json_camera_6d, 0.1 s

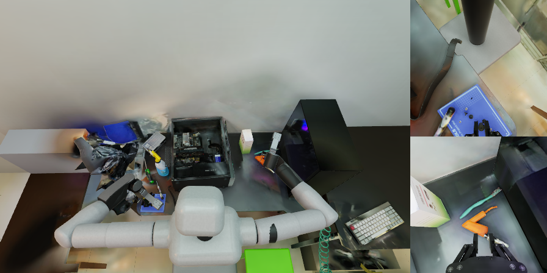R 393 111 1319, 23 -2 97, 92 34 -21, 19. L -318 400 1269, 18 63 76, -57 70 -44, 11. Camera 1346, 0 -53 -85
{"right": {"position": [0.393, 0.111, 1.319], "rotation": [0.331, -0.939, -0.094, 0.916, 0.343, -0.209], "gripper": 0.019}, "left": {"position": [-0.318, 0.400, 1.269], "rotation": [0.804, 0.352, -0.480, -0.567, 0.696, -0.440], "gripper": 0.011}}

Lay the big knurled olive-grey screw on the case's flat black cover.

{"right": {"position": [0.393, 0.111, 1.320], "rotation": [0.331, -0.939, -0.095, 0.915, 0.344, -0.209], "gripper": 0.018}, "left": {"position": [-0.305, 0.390, 1.256], "rotation": [0.797, 0.344, -0.496, -0.568, 0.705, -0.423], "gripper": 0.005}}
